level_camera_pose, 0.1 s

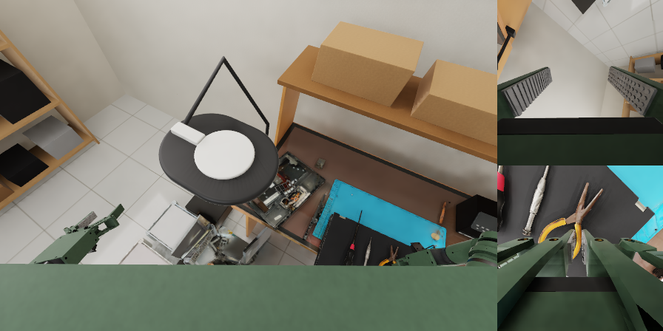R 507 784 120, 2 100 3, 100 -2 7, 10. L -433 636 259, 1 54 84, -96 25 -15, 85. Base. Camera 866, 0 83 56, 100 -1 0
R627696280502600503600498507010 L392659315501554584404525485085 B500500500

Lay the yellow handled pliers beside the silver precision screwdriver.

R627699280502600503600498507000 L392659315501553585404525485085
